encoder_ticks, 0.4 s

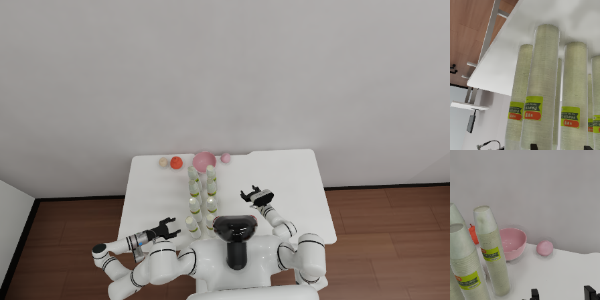R joints -21 123 -125 -132 -175 -54 181, 351 -89 234, 76 34 -55, 39 -92 -3, 59. L joints 12 -95 64 54 -106 -109 291, 196 274 221, 39 -87 -31, 89 44 -10, 59. Camera -124 31 1406, 52 -1 -85, -5 -100 -2
1808,3444,630,551,55,1429,4111,59,2190,970,2776,2666,839,810,5355,59

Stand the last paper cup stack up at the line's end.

1808,3444,630,551,55,1429,4111,60,2144,1005,2783,2604,846,807,5344,60
